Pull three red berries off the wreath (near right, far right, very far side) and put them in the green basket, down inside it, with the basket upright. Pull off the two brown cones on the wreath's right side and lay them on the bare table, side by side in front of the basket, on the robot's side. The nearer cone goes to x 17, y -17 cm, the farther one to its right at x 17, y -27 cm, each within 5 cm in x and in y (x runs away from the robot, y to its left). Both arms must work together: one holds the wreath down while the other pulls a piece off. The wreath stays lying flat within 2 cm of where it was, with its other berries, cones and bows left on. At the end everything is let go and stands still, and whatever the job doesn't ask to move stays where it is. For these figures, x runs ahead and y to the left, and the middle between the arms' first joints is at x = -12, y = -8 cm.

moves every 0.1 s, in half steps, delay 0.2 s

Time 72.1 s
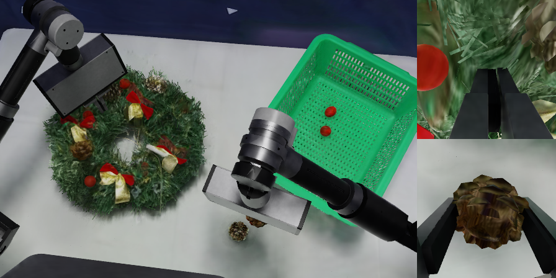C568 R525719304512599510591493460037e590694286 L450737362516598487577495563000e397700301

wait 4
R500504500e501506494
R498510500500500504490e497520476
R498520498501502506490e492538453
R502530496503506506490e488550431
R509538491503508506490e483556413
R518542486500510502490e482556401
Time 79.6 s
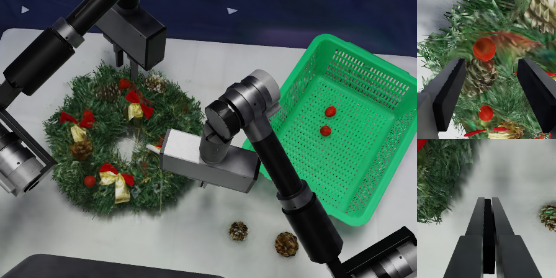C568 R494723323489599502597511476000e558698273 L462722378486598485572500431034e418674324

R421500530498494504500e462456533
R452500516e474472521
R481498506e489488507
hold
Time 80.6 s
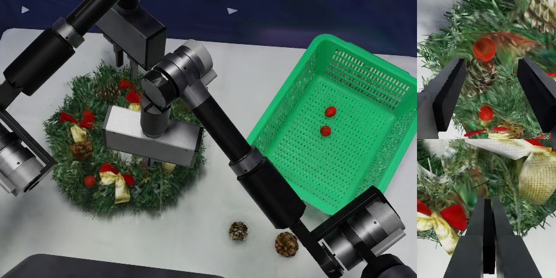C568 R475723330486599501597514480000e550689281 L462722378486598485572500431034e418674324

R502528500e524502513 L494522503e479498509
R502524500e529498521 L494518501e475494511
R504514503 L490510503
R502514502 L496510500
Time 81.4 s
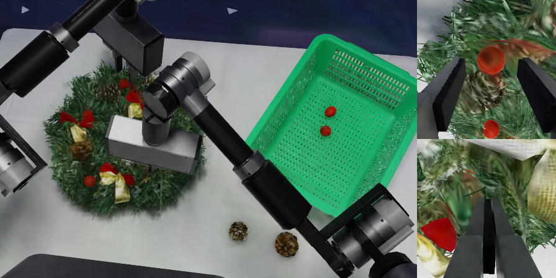C568 R474732328485599501597515481000e554691282 L460728379486598485572500430034e413675325

R502514502 L496510500
R502512500 L498508498
R502510500e514496512 L498508498
R500510500e516494516 L500508498
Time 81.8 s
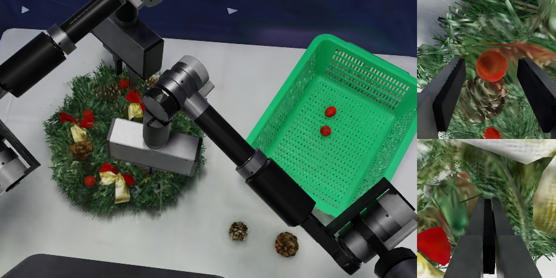C568 R475734329486599501597514481000e557690284 L460731378486598485572500430034e411675325

R502508504 L500506498e489494507
R502508500 L498506500e487492510
R502508500 L496506500
R500506500 L498504500
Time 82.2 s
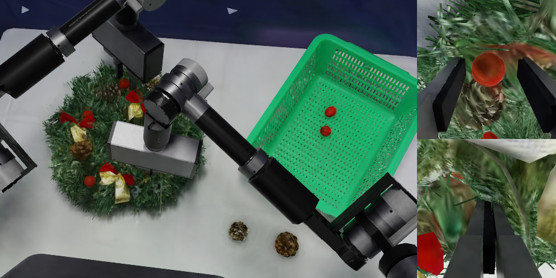C568 R475736329486599501597514481000e559690285 L460733378486598485572500430034e410675326

R500506500e510494513 L500504498
R500506500e512492515 L500504498
R504504503 L500504500
R500504502 L500504500e491492507
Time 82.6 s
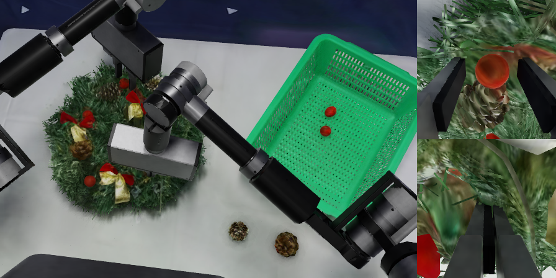C568 R475738329486599501597514481000e560690286 L459733378486598485572500430034e409674326

R500506500 L500504498e489492507
R500506500 L496502500
R500504500 L498504500
R500504500 L500504500
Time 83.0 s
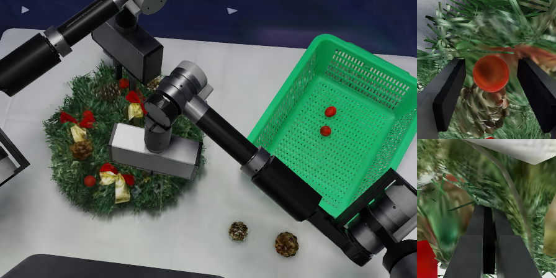C568 R475738329486599501597514481000e560689286 L459734378486598485572500430034e408674327

R500506500 L500504500
R502506500e507496507 L498504500
R502506500e507496507 L500502498
R502504502 L500502498
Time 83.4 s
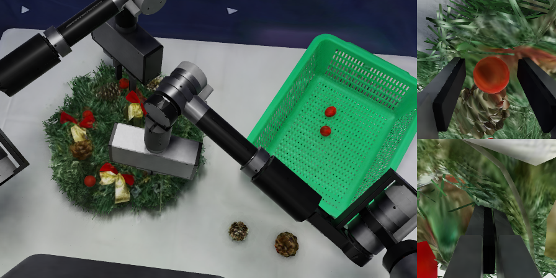C568 R475739329485599501597515481000e560689287 L459735378486598485572500430034e408674327

Le495494505
Le495492507
hold
hold
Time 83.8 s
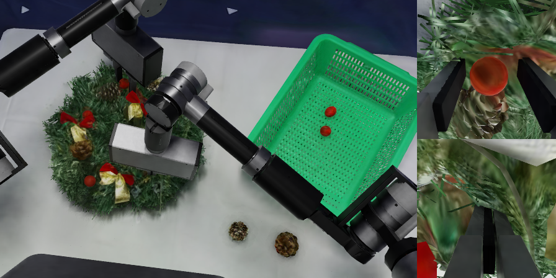C568 R475739329485599501597515481000e561689287 L459735377486598485572500430034e407674327

hold
hold
L500500500500500500466
L500500500500500500466
L500500500500500500479
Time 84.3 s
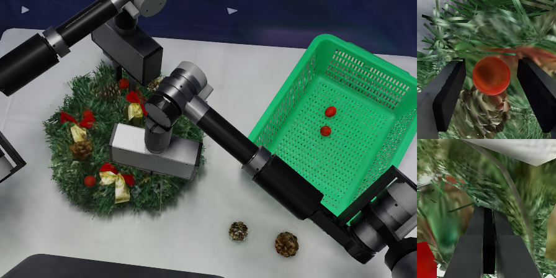C568 R475739329485599501597515481000e561689287 L459735377485598485572500430022e407674327

L500500500500500500479
L500500500500500500479
L502488502
L502476504
L507450507
L509428509
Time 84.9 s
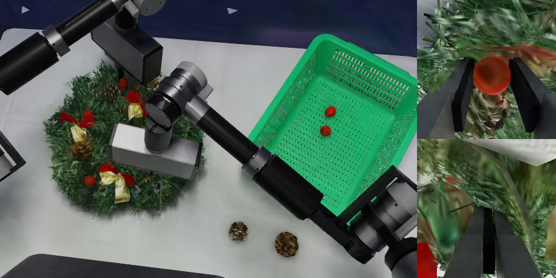C568 R475739329485599501597515481000e561689287 L459733378485598485572500430022e407672328

L507456509
L502490504
hold
hold
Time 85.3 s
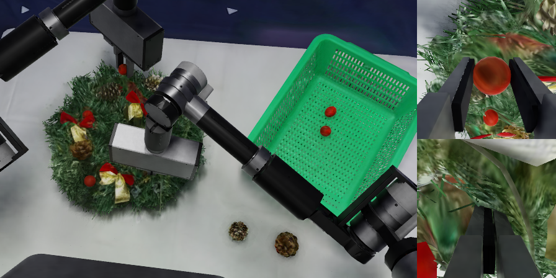C568 R475739329485599501597515481000e561689287 L460724379486598485572500430022e409668330

hold
R500490500 L518486500502508496490
R500478500 L536472498505516491490
R500464500 L554458493506524487490
R500456500 L562452493508528483490
R500452502 L568448494510530483490
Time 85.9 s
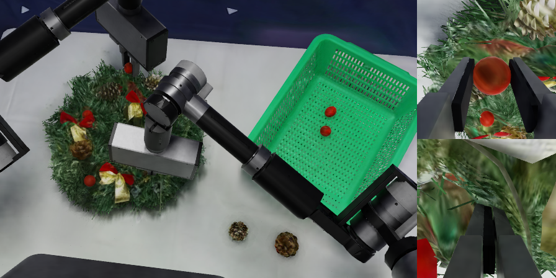C568 R476735329486599501597514481000e561688289 L469718378491599490562498422022e410667330

R498452502 L568448492508530483490
R511452493500500500514 L568448492508530483490e508474513
R524454481500500500513 L566448494510528483490e504472516
R531454474500500502523 L564448492510528485490
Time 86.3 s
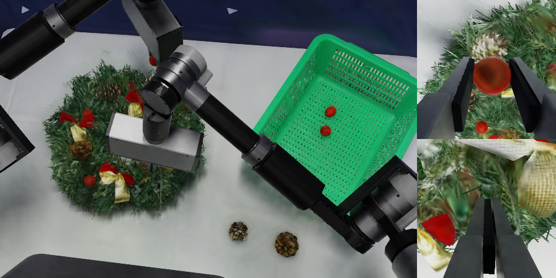C568 R476726328486599501597514481008e561686291 L482708376502600496545496411022e413665331

R541454473500500500519 L566448492508530483490
R543454471502500500524 L568448492508530483490
R543454469502500500519 L568446492510530483490
R543454471500500500523 L568446492510530483490e511468511
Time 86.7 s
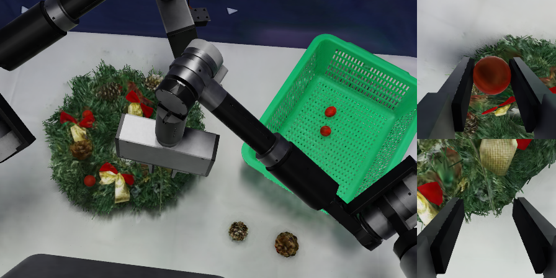C568 R484715322486599502597514481046e565686292 L496697375514599501524498403022e415659333

R541454471500500502519 L566448492508528483490e512464513
R535462476500500502517 L554454495508524487490
R528470480500500500512 L546462494507520489490
R515484490 L524480497503510494490
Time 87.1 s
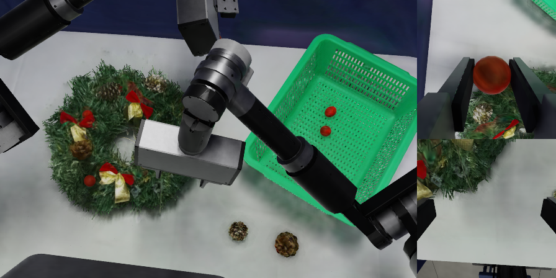C568 R493706316486599501597514482078e568687292 L509686373527596504503503400022e418655335

R504494498 L506494499
hold
hold
hold
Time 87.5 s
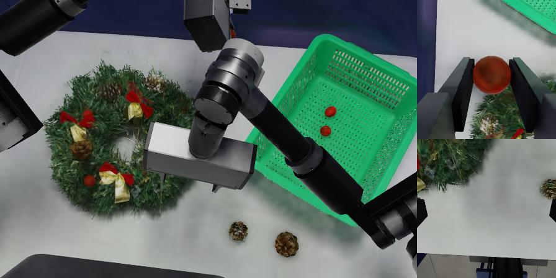C568 R495704314487599501597513482081e570689290 L513684373530595504498504400022e419653335

R504504498500500502500e503510490
R515516492499500508500e510536465
R535530488498500514500e520566429
R560546483498502518500e528584398
R583560474498506516500e533590371
R607572465497510510500e532584353
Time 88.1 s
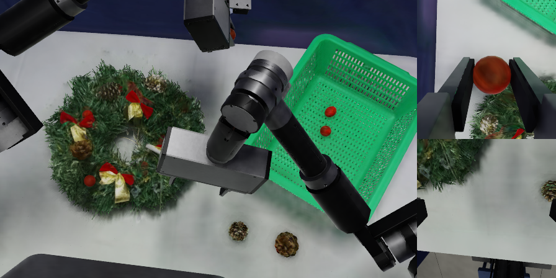C568 R502709312477597502596523482081e573698278 L513684373530595504498504400022e419653335

R619576455497512504500e532570349
R619572449498514498500e529552359
R601558451497512494500e522532386
R566536466497506494500e514516430
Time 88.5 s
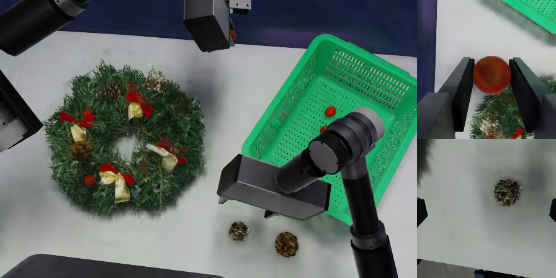C568 R525724305473596503593527475081e579712252 L513684373530595504498504400022e419653335

R526514485e505506473
R503502496
hold
hold
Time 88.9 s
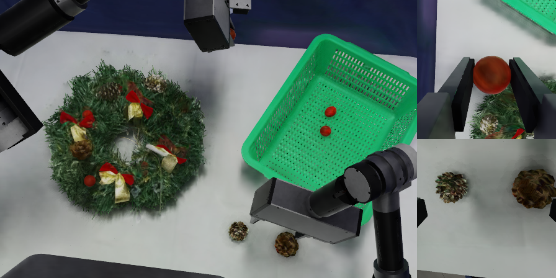C568 R533728300476597502593524472081e581715240 L513684373530595504498504400022e420653335

hold
L512514497500504500490e506504497
L545550488499512494490e517518488
L583594474501520490490e529538474
L608630459502528486490e540552463
L620648443504532483490e545558454
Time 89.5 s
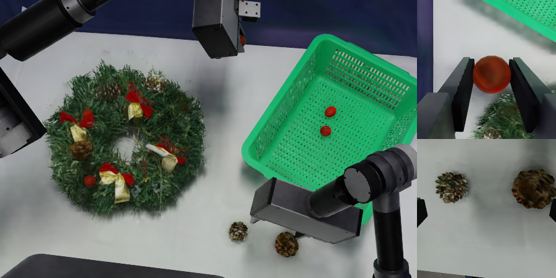C568 R533728300476597502593524472081e581715240 L522694371534594502490506401022e423657332

L623656431508532483490e550558448
L616644423510532483490e548554446
L598622426510528483490e542546449
L573592437510522487490e531536458
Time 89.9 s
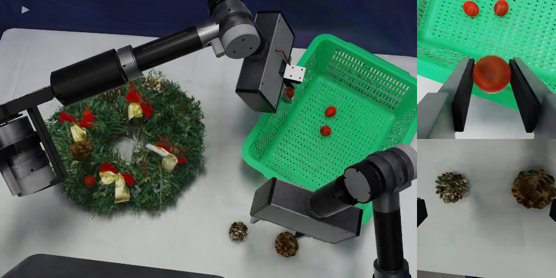C568 R533728300476597502593524472081e581715240 L551728357549587498466517408022e433668322

L541556459507514493490e519520474
L516522482e509508489
L503504496
hold
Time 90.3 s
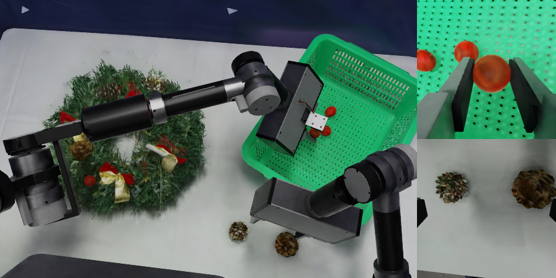C568 R533728300476597502593524472081e581715240 L559738350553585497459522412022e437673316

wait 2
L500512500
L500524500
L500528500e511522474
L500528500e513524470
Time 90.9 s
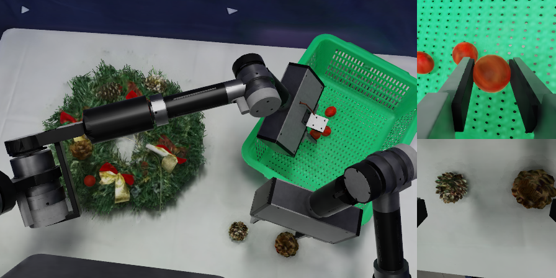C568 R533728300476597502593524472081e581715240 L559740350553585497459523412022e438674315

L501520494
L500506498498500500514
L500500500500500500513
L500500500500500500505
